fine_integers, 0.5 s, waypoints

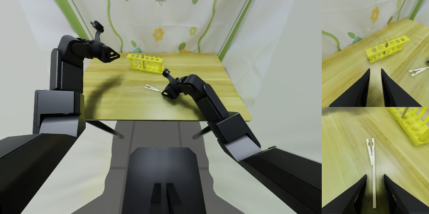R 550 -2 20, 35 61 -71, 86 -51 -2, 41. L 696 260 145, 64 -53 -56, -64 -77 0, 26. Base. Camera 217 26 426, 49 -1 -87, 0 -100 1
55037,-155,1989,-22604,-12656,-9108,4059,69566,25993,14527,23693,-8550,12640,2589,0,0,0

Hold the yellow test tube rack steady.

60966,-1594,4427,-22086,-11184,-11346,4152,71603,25332,14030,23470,-10139,11587,2680,-3,0,1
